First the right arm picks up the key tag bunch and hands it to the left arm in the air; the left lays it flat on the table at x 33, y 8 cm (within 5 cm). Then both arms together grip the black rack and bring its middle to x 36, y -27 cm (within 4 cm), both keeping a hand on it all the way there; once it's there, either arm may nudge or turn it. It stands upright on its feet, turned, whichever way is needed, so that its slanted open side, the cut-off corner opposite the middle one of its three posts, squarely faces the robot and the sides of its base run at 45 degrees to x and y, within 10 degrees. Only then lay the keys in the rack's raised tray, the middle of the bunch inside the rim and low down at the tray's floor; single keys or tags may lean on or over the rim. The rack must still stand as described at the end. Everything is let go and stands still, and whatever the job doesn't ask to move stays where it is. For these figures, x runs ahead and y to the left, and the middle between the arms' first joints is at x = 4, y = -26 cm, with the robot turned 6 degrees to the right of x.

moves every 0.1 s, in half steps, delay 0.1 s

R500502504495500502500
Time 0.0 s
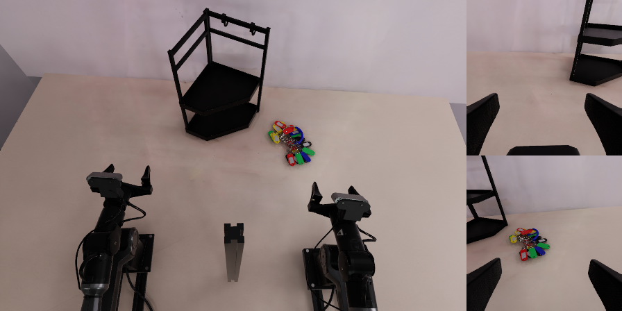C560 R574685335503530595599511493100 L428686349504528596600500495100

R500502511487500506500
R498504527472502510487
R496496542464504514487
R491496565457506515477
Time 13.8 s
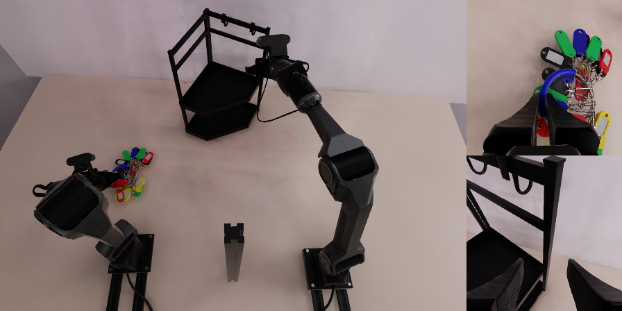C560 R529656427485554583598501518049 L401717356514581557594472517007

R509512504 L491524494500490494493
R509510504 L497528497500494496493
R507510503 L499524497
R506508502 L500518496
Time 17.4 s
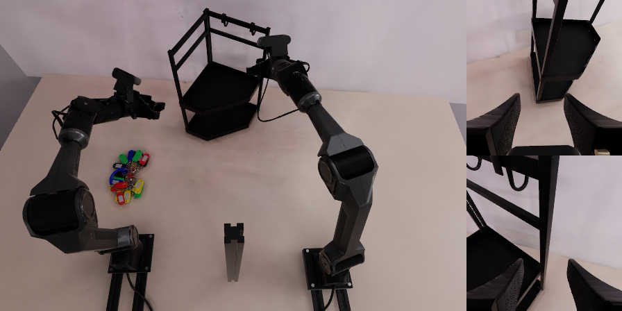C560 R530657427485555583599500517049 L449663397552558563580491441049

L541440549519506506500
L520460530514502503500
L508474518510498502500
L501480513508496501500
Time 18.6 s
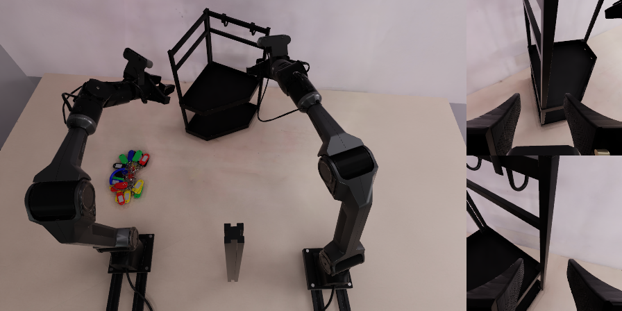C560 R530657427485555583599500517049 L455656403552554566579499438049

hold
R500500504 L505500504
R498500510 L510500508
R496504522 L521504517
R496508533500502500500 L528510526
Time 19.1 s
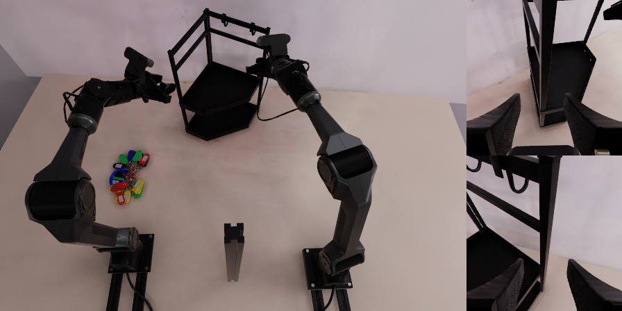C560 R529657429486554583598500517049 L456656404553554566579499438049

R494518541500502500489 L532518534500500500488
R495524545499502502489 L532524539500500500488
R497524540499502502491 L524524531499500502491
R501520530 L518518525
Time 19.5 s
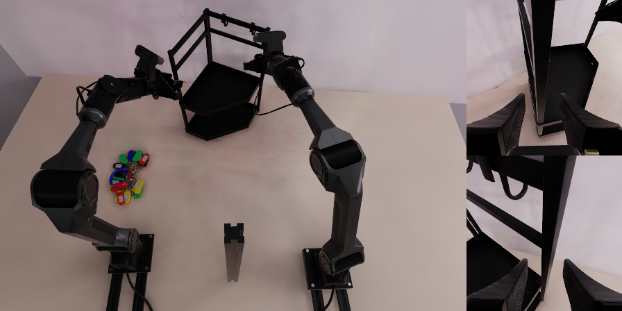C560 R528660436486554583599500517037 L462659410553554566578499438037

R502510516 L509510514
R501502507 L501504507
hold
hold
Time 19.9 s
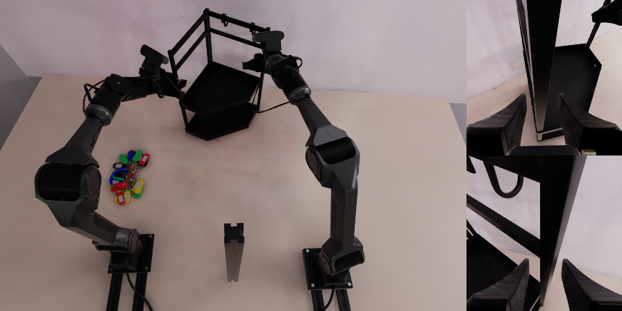C560 R527662438486554583599500516036 L463660411553554566579498438035

R503500499499500502464 L499502502500500500464
R504500500499500502464 L499502502500500500464
R504500501500500500479 L499500502501500503480
R502500501500502500488 L501500498499500502489
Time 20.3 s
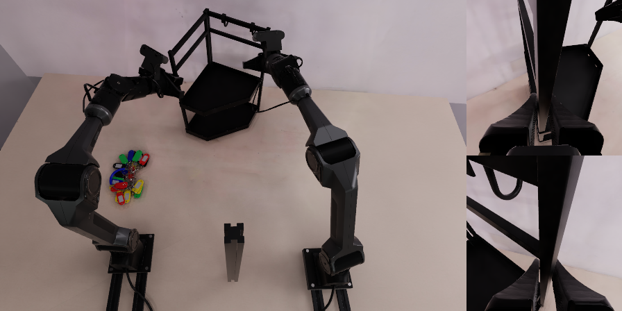C560 R528662438486554583599500516013 L463660412552554566579499439012

R503500499500500500488 L501500498500500500489
R503500499500500500488 L501500498500500500489
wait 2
R502496501 L501496498
R502492501 L501492498
R501482496 L501484496
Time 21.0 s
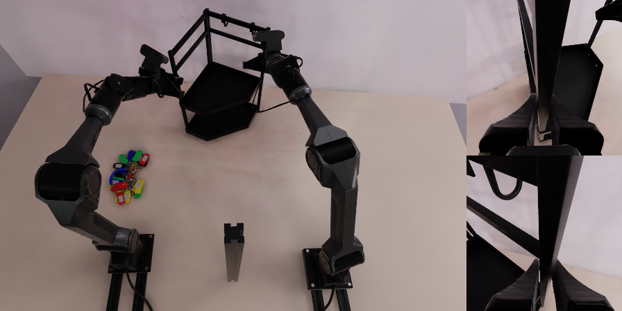C560 R528662438486554583599500516013 L463660412552554566579499439012

R503474493 L500476494
R505468476500504500490 L500468483501504498490
R507460462 L502460473501506498490
R509456435502510501490 L503458456501510496490
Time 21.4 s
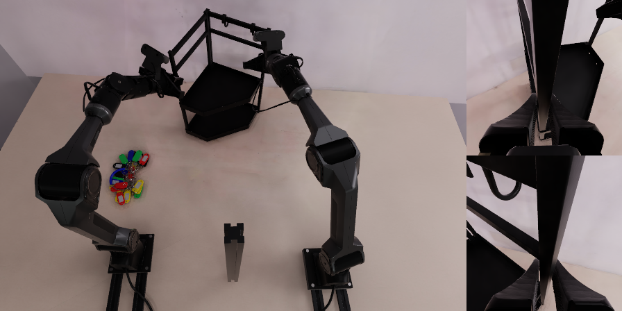C560 R528662436487556582599501515013 L463660411552556565578500438011

R508452417504512500490 L502454442501512496490
R510452400509514499490 L499456428504514495490
R510450390512514498490 L500458420505516493490
R509452385513514499490 L501462416507516494490
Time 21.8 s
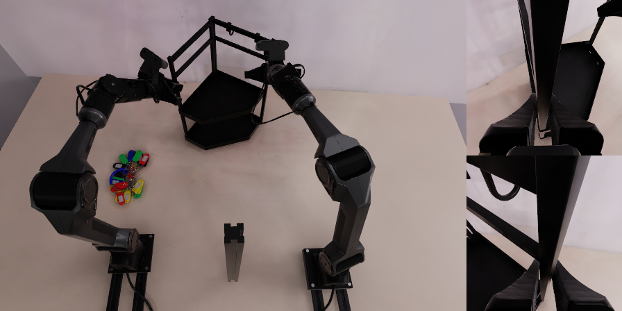C560 R531661419496560580600501505013 L463659400557559558572498430011

R510452383515514500490 L504462415509516493490
R510454383515514500490 L506464416509516493490
R512458384515514500490 L507466419509518493490
R510464390515514500490 L507470423509516493490
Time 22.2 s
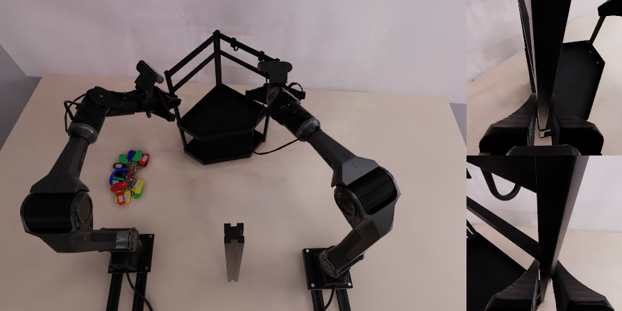C560 R533661398504559580600500495013 L464659387563559551565497424011

R509468396513514499490 L506476425509514493490
R510474409513512499490 L508480432509512493490
R510480420513510499490 L508484436507510492490
R508484436512506498490 L506490447507508492490
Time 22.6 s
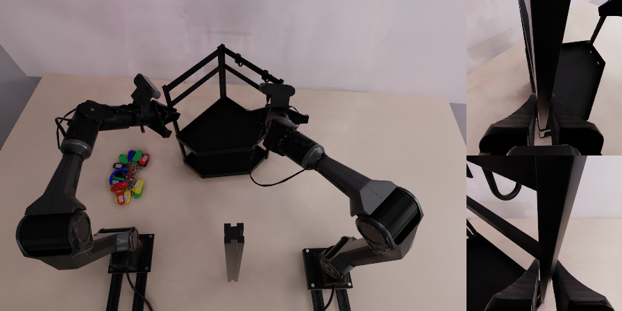C560 R534661381510557581599499488013 L464660375567558547559498419011

R509488450512504498490 L506492453506506491490
R505488465510500497490 L507494462505502493490
R506490474508500497490 L507498466502502494490
R505490483506500496490 L506498474
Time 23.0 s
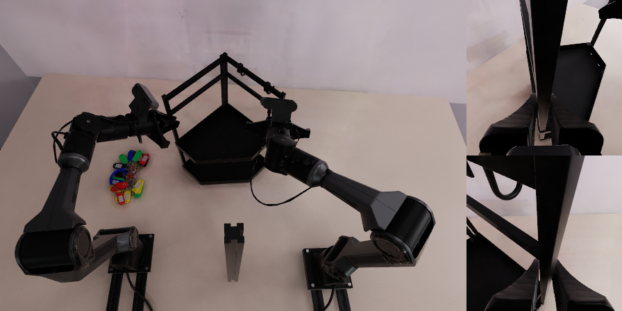C560 R534661375511555583599501486013 L464660371568555548558500418011

R505492487505500498490 L504500478
R503492493 L505500483
R502490494 L504500484
R504492495503500497540 L503500486498502495540
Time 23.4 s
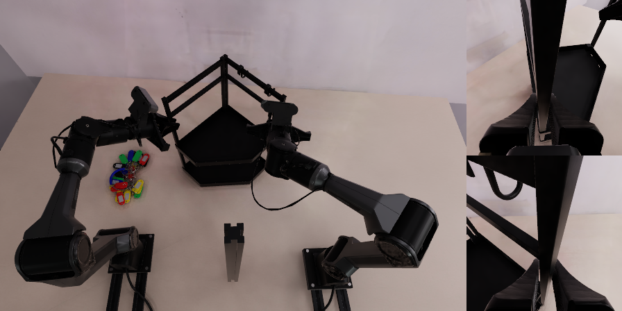C560 R535661373511555583599501486013 L464660369568554549558500418011

R503492497503500497540 L503500486497502497540
R503492497503500497532 L505500487499502497533
R501498498503500497512 L504500491499502497513
L503500493
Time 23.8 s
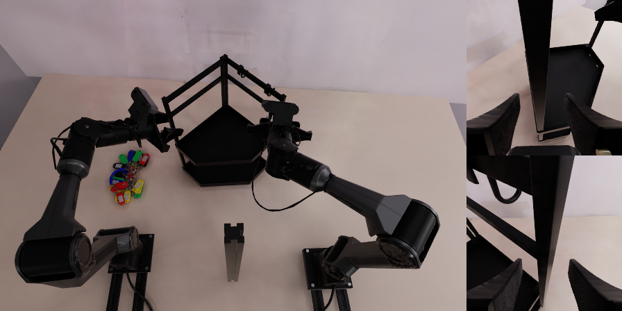C560 R535660373511553584599500487053 L465660368569554548557500418053

L501500496
hold
hold
hold
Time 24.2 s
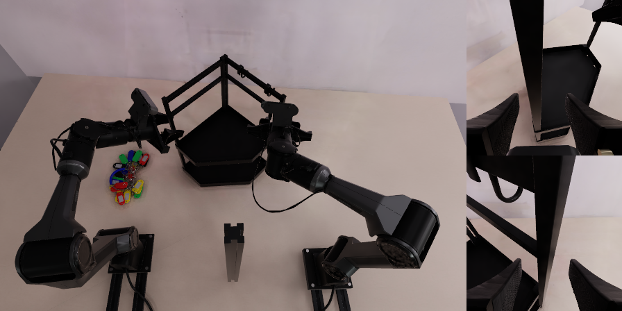C560 R535660373511553584599500487053 L465660367570554548557499418053

R499500491 L493500495500494500500
R498500484 L487500488500490500500
R496500466 L474500479500478500500
R495498453 L463502470500470500500
R504500458487488501500 L451520476495472517500
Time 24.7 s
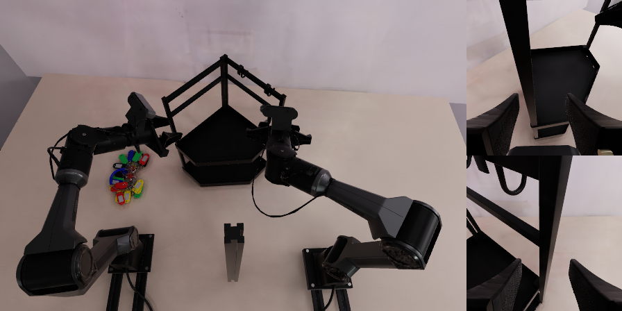C560 R534660368511553584599499487053 L463659363567552553563499422053

R512502470474476500500 L443536486490478535500
R520502482470466501500 L430560498483482553492
R520498489473462504500 L421572505481486563492
R527490496482464508500 L409582513479486569490
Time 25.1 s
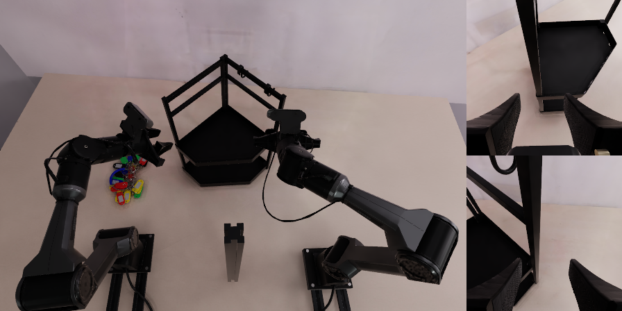C560 R539661364502565576600498500053 L454668359547571553569508428046

R534484501490466509500 L402588519477486568494
R543482504497472507500 L396594523477484568492
R552488504502478505500 L396596523477486568494
R559496502505484504500 L397600521478488571492
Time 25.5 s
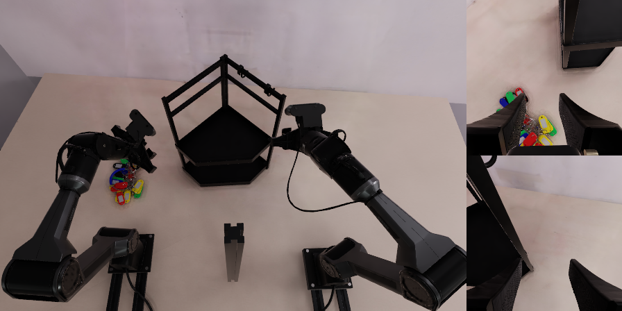C560 R548660363489570571599501513053 L438684360513590542568523430035

R566500503507488505500 L399602516478492571494
R565502505509490506500 L400600514480494572493
R565500505513492505500 L400596514480498572495
R556498505517492505500 L407584517484502567500
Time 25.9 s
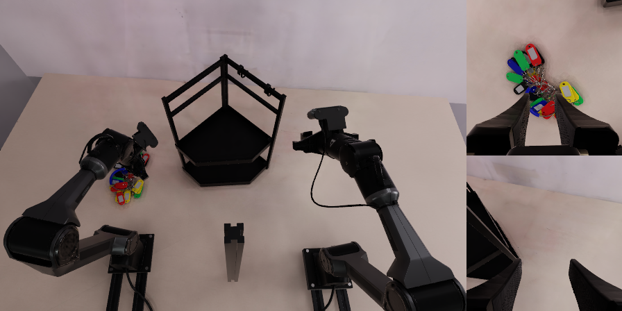C560 R560663362485570570598503518053 L421703359474593525560536428026

R552494506523492503500 L415576518485504563500
R544490509525494502500 L439554519490506548500
R539488511528494500500 L457540517495506535500
R528486511523496501500 L481520516500506517500
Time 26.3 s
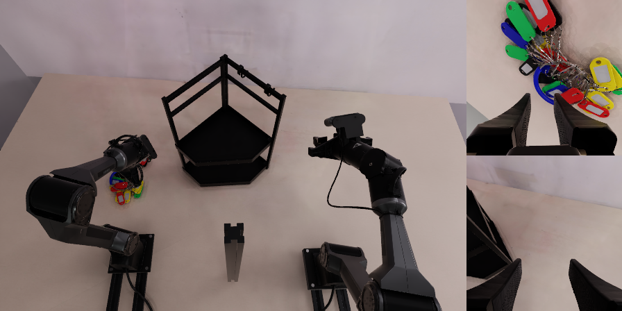C560 R568664361480563575597503523053 L409713360448584517548544424025

R522486511522498500500 L494510515501506509500
R513486510514500501500 L501504513501506503500
R508488507508502501500 L504504512501506503500
R506490507506502500500 L504504512501506503500
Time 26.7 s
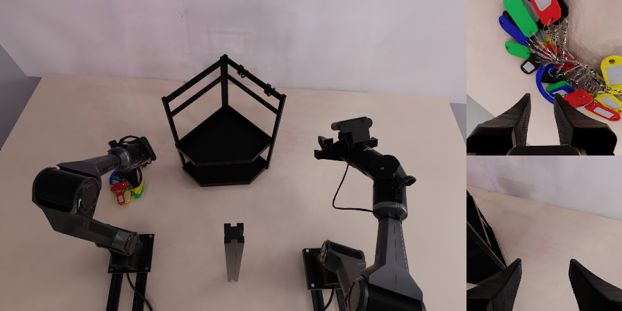C560 R570663362479558579597501525053 L408714360446583516547546424025

R504492506 L504504512501506503500
R504492506 L503502510
R504490506504504501500 L504500506
R504492506
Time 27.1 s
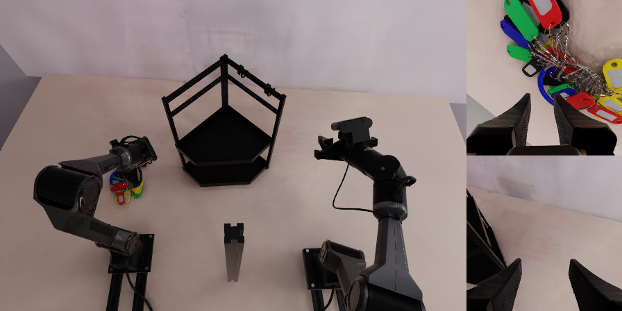C560 R570663362479557579597501525053 L408714361446582518545546423025

R505492504
R505494504
R501494503
R501496503
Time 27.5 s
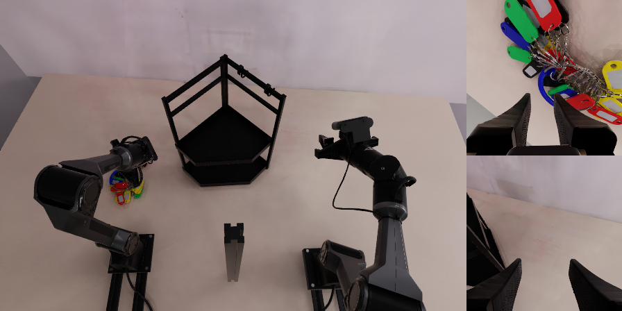C560 R570663363479557580597501524053 L408715361446582518544546423025

hold
hold
hold
L490510504
L482520508
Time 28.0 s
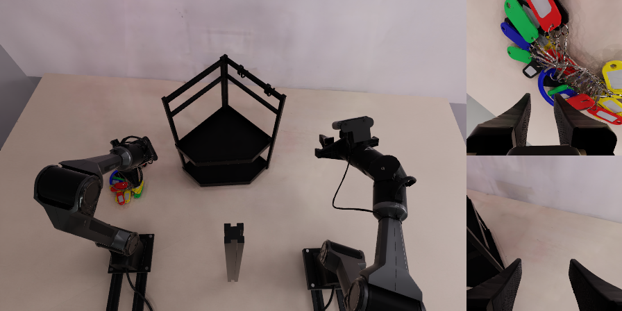C560 R570663363480556580597501524053 L408715362446582518544546423025

L472534510
L466544510
L469542507
L474534505
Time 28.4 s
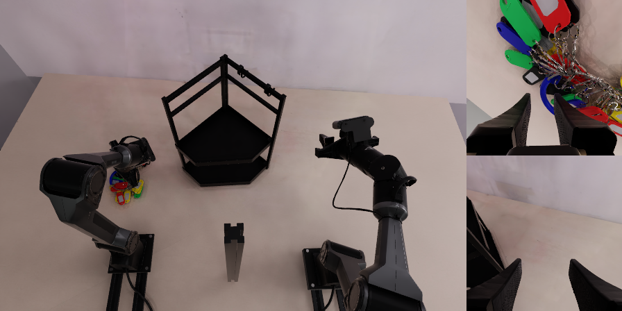C560 R571662363480556580597501524053 L404721364446582519544546423025

L484520502
L490510498
L495504496
L496504494
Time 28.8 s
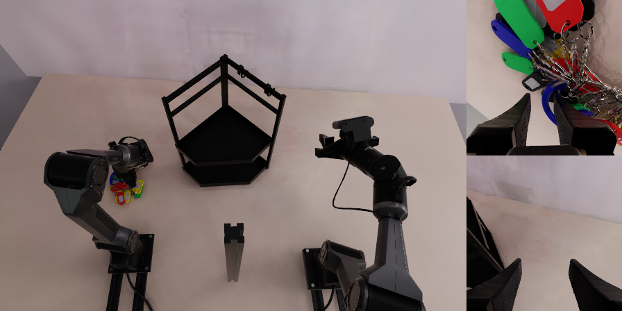C560 R571662363480556580597501524053 L402723365446582519543547423025

L496504494
L496504494
L496502494
L498502495
L499502497499500502474
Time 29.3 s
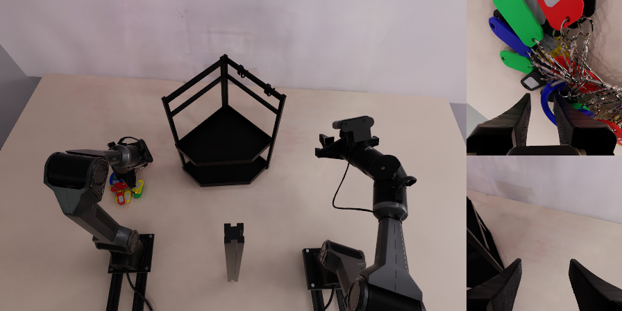C560 R571662363480556580597501524053 L402723364446582518544546423025

L501500498499500502474
L500500500500500500489
L498498499500500500492
L500498500500500500493
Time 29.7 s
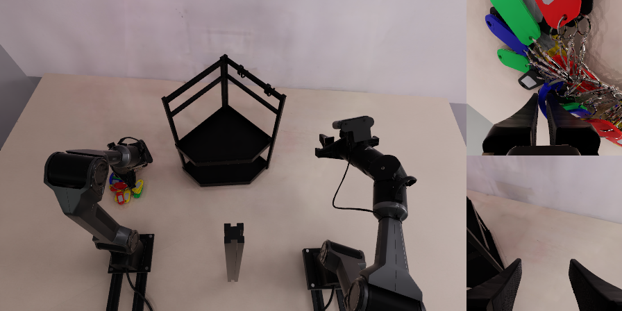C560 R571662363480556580597501524053 L402723364446582518544546423008

L500500500500500500493
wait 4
L500490500
L500482500
L502460501500502500493
L504440501502502501493
L517408500504514501493
L532388496504528501493
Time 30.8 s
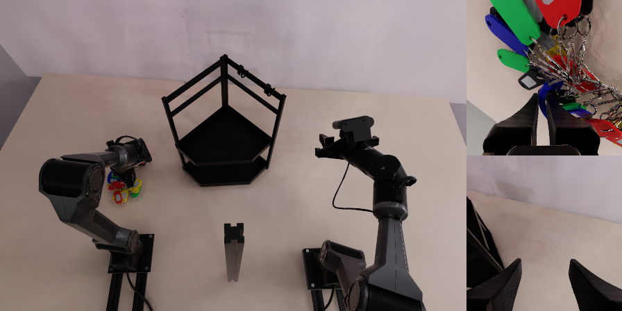C560 R571662363480556580597501524053 L403716363446582519541546421008

L556376484503546499493
L571376473501558498493
L585388461500568496493
L592400453500574494493
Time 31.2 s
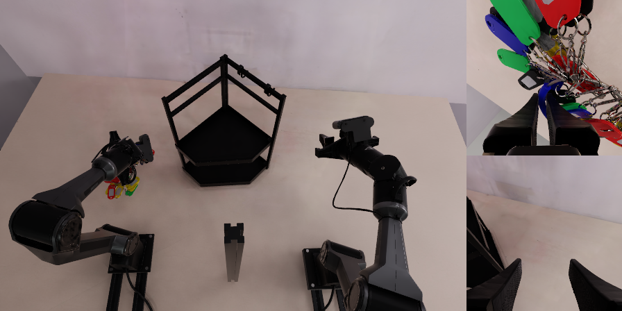C560 R571662363480556580597501524053 L413697360455582536515547413008

L600414450503580493493
L606424450504582491493
L615430456504582489493
L621432460504580489493
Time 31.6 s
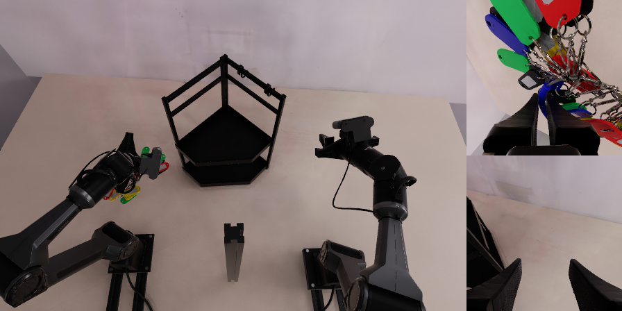C560 R571662363480556580597501524053 L430685352479583552476547415008

L637432475503574486493
L647430488501566487493
L657436507498550488493
L662444520497540492493
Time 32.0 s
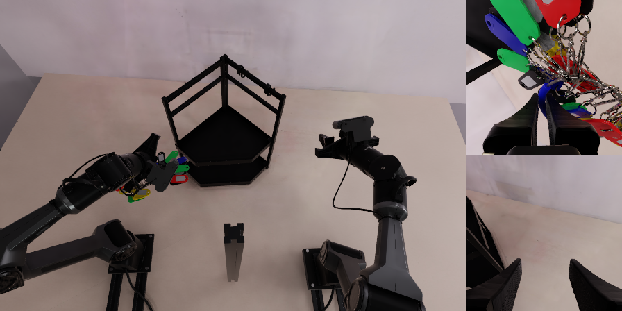C560 R571662363480556580597501524053 L452674350505583556448550431008

L661462539495528496493
L662474552494522498493
L659490572496518499493
L652504583498516499493
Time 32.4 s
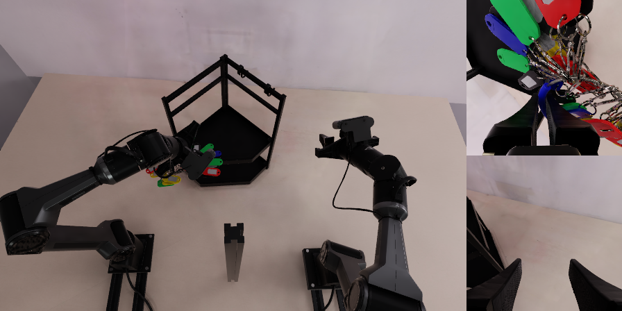C560 R571662363480556580597501524053 L477672358509586551437544436008

L629510593504516501493
L605516598509516504493
L568510579512516503493
L542500562514516503493
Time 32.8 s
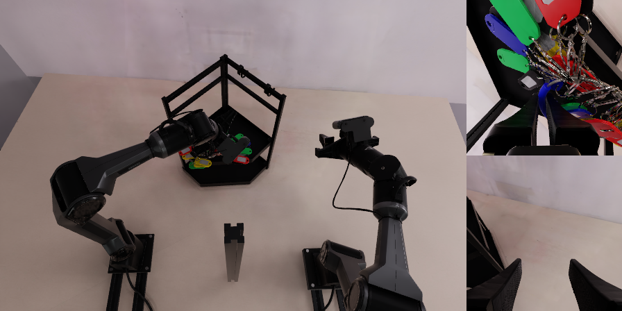C560 R571662363480556580597501524053 L495678372509586550430541442008

L521488539513512501493
L514482523510506497493
L509480514507502494493
L509480510507502494493
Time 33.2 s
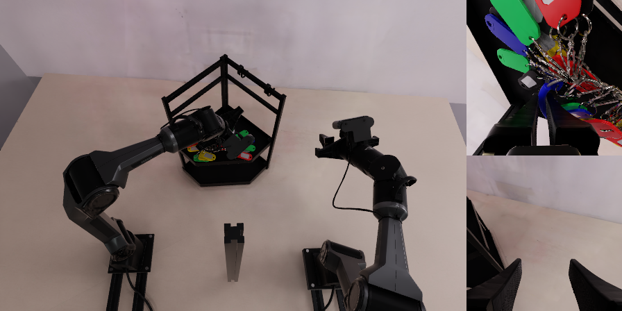C560 R571662363480556580597501524053 L496679375510585552427541446008

L509480510506502496493
L509482510506502496493
L508484507504502495493
L505490504
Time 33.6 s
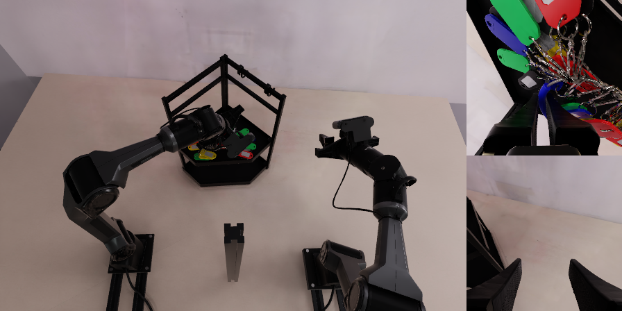C560 R571662363480556580597501524053 L497677377511584554427543448008

L503494503
L502496501
hold
hold
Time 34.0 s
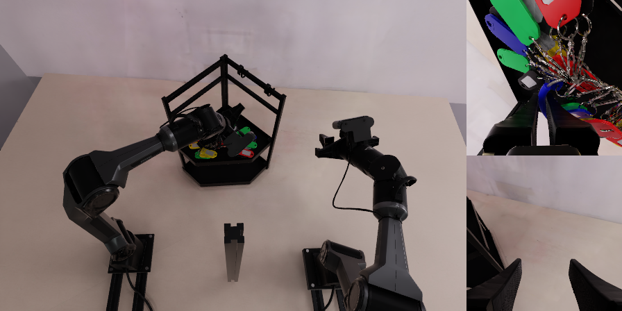C560 R571662363480556580597501524053 L498676377512583554427544448008

hold
L500500506
L501502513
L504508523
L508518529496500499493
L506528522
L506536513
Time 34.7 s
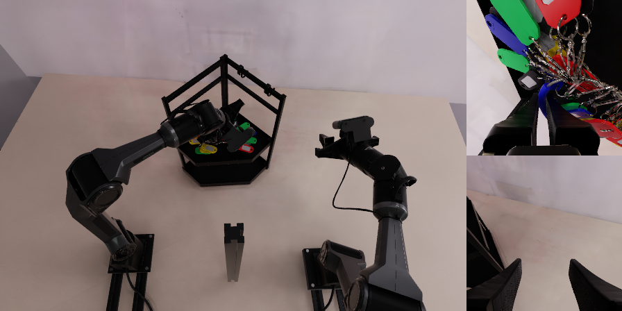C560 R571662363480556580597501524053 L498677381512583555427545449008

L505538504
L503544497
L500540496
L498534495
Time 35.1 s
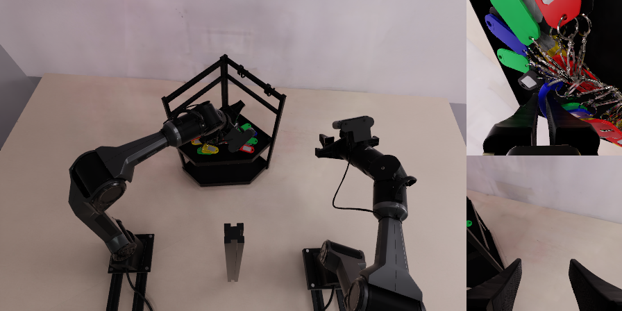C560 R571662363480556580597501524053 L499681383514583554427546449008

L497524497
L496518499
L496514499
L496514499
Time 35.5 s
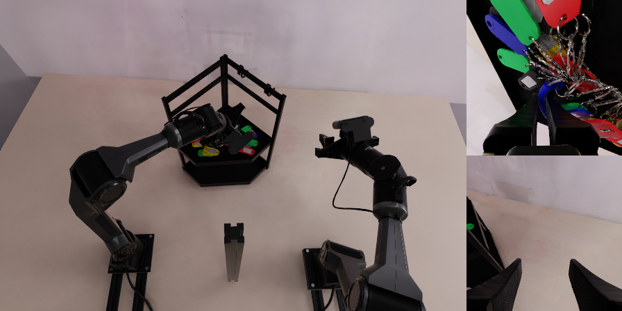C560 R571662363480556580597501524053 L499683382514583554428546448008

L496512499
L498508499
L498504499
hold
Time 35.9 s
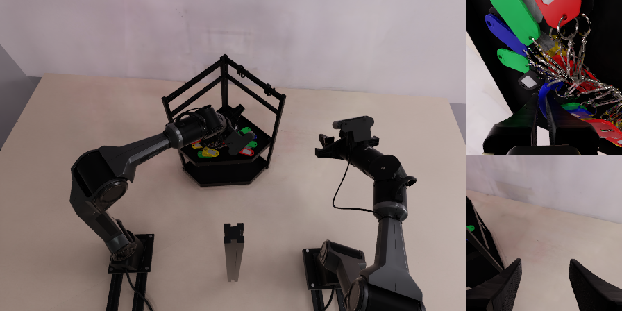C560 R571662363480556580597501524053 L498684382513584553427544448008

hold
hold
hold
L500498500501500498518
L500500500501500498518
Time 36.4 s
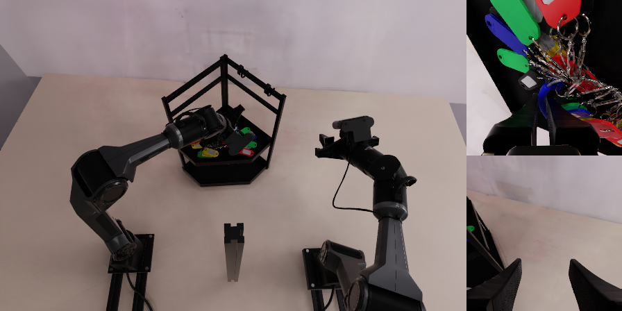C560 R571662363480556580597501524053 L498685382513584553427544448012

L500500500500500500512
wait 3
L498492495
L497486490
L492472482
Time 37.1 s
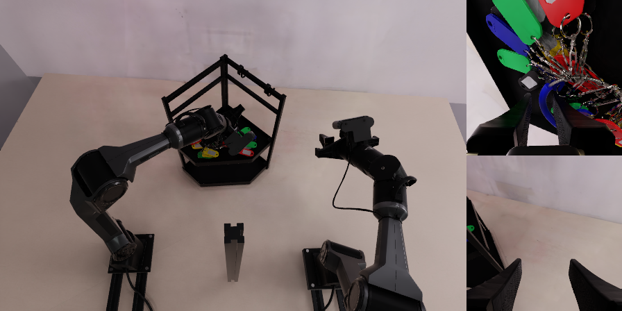C560 R571662363480556580597501524053 L498685382513584553428544447024

L491456475
L487442456515500495500
L485434440528498490500
L475434428534498486500
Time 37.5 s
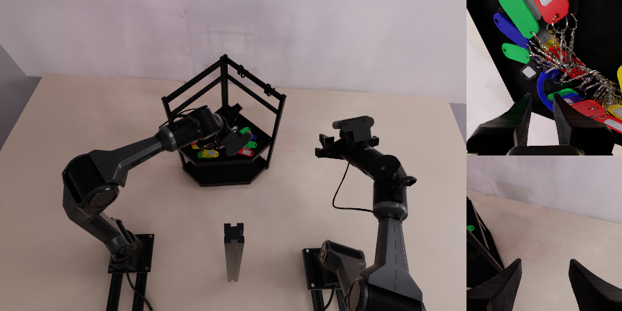C560 R571662363480556580597501524053 L495677376513580559429549450024

L470434423535500484500
L475446438528502483500
L482458454520504487500
L488478476511502494500
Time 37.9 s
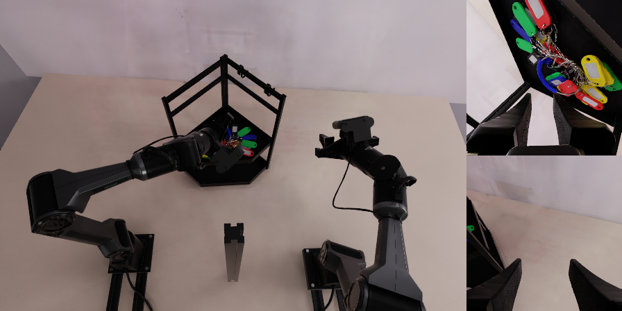C560 R571662363480556580597501524053 L491667366521567571433563460024

L494492489
L496498494
L498500495
L498500495
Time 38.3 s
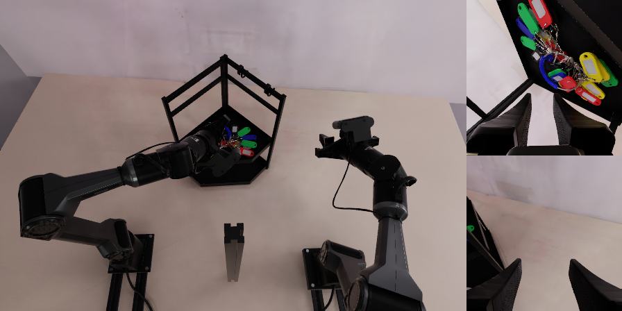C560 R571662363480556580597501524053 L491666365522565573434564462024

L497500497
hold
hold
hold
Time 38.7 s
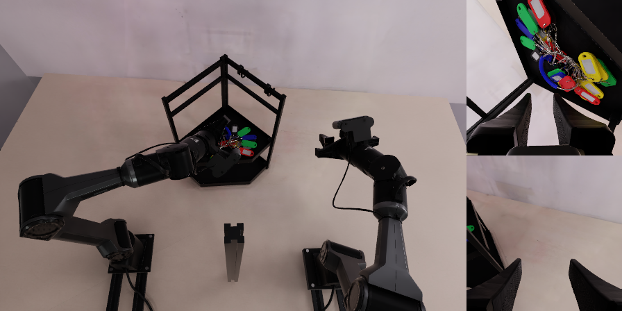C560 R571662363480556580597501524053 L491666364521565573434564462024

hold
hold
hold
hold
